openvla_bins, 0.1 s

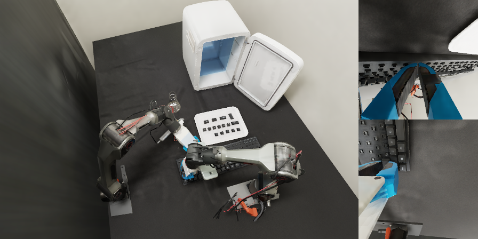R 24 249 908, -2 47 88, 29 85 -45, 14. L 109 170 958, 57 68 45, 72 -68 11, 0. Camera 955, -2 -48 -88

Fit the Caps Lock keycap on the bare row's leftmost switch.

128 128 128 128 128 128 50 128 128 128 128 128 128 0
